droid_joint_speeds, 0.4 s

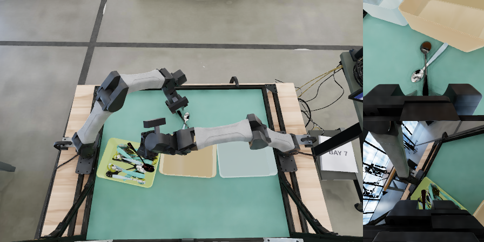R joints 2 140 132 -29 22 66, -44 196 166, 29 78 -56, 45 -62 -64, 4. L joints 40 138 108 -56 34 98, 230 35 17, -42 -38 -82, -47 87 -15, 36. Camera -297 19 1019, 42 0 -91, -1 -100 -1

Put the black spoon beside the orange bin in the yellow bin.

[-0.08, 0.16, -0.15, 0.47, -0.11, -0.16, 1.00, 0.00, 0.01, 0.02, -0.02, 0.00, 0.02, 0.51]
